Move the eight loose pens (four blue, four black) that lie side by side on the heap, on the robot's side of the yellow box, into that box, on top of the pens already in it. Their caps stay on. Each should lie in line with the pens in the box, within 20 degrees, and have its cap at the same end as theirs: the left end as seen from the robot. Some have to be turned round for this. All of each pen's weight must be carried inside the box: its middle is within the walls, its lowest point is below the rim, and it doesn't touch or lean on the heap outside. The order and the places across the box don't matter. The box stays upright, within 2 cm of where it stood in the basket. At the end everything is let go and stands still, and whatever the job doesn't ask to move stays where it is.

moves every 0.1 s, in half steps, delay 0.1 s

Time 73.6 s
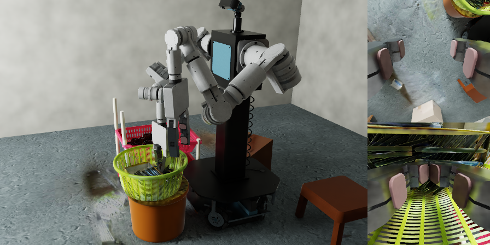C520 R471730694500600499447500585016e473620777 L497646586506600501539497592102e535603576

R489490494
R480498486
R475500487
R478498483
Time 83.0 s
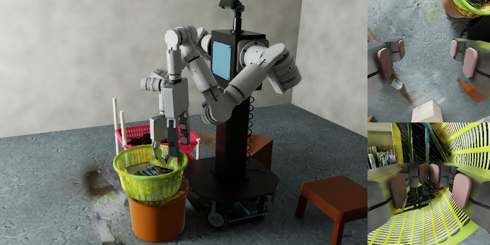C520 R475718692500600500585500553016e481626772 L497646586506600501539497592102e535603576

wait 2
R503514497e505508504
R507540494e516516504
R508544496e518518504
R506522500e509510503
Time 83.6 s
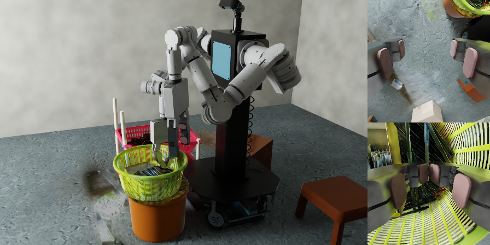C520 R475723692500600500585500553016e482627772 L497646586506600501539497592102e535603576

R502506501
hold
hold
hold
R490504505500496500512
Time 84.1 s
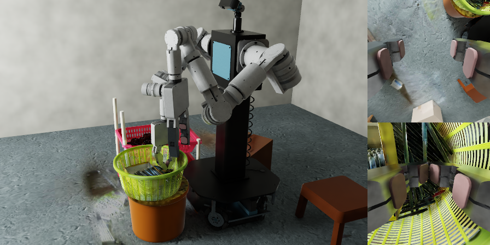C520 R476725692500600500585500553016e483628773 L497646586506600501539497592102e535603576

R481510510500492500512
R481514512500492500500
R489518507
R497522503
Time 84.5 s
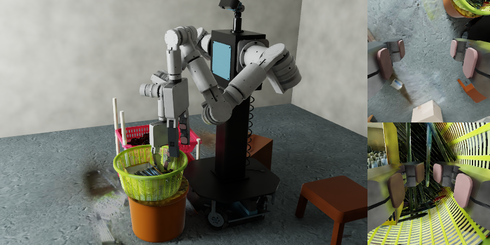C520 R473727693500600500582500557027e482628774 L497646586506600501539497592102e535603576

R500520500
R502518501
R502514501e493498506
R500510500e492496505
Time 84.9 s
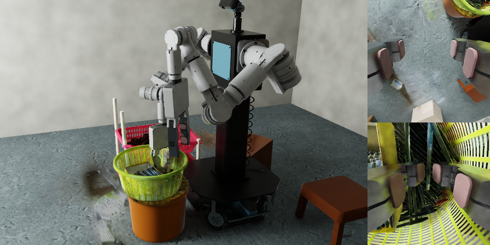C520 R473731693500600500582500557027e483629775 L497646586506600501539497592102e535603576

R496508500499500502485
R500508500500500500486
R501504503
hold
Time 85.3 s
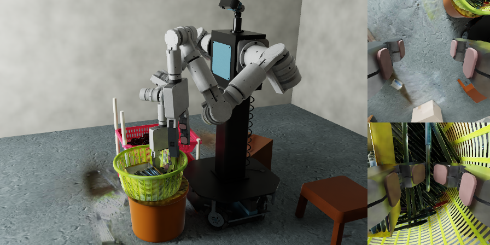C520 R473733693500600500582500557014e482628775 L497646586506600501539497592102e535603576

R500498500
hold
R500498500
R500498500
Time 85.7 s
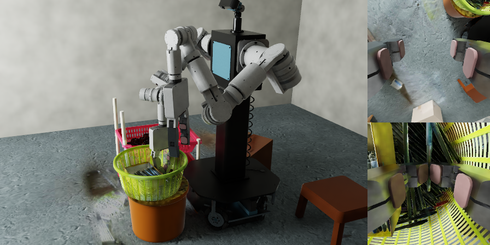C520 R473732693500600500582500557014e482628775 L497646586506600501539497592102e535603576

R500496500e489492502
R500494500e488492504
R496490500
R498484499
R499458497500504500500
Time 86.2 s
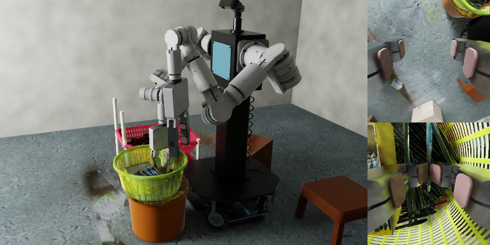C520 R473731694500600500582500558014e480627775 L497646586506600501539497592102e535603576

R500436496
R493428489497504501500
R491430484
R489426479500504500500
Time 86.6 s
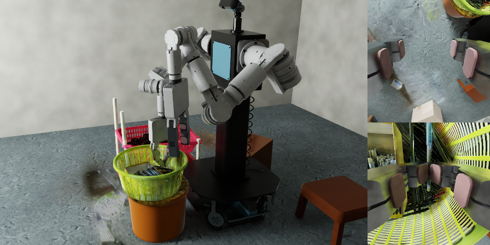C520 R472719693500600500583500555014e478623773 L497646586506600501539497592102e535603576

R488420474500506500500e480446467
R492450482500458500500e473452486
R494484493499410502500
R497500501499400502500
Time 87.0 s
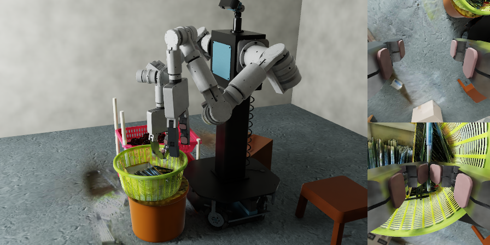C520 R471707689500600500569500572014e474614769 L497646586506600501539497592102e535603576

R497500503500400500500
R495498502502400501500
R496498500499400502500
R497498501500400500500
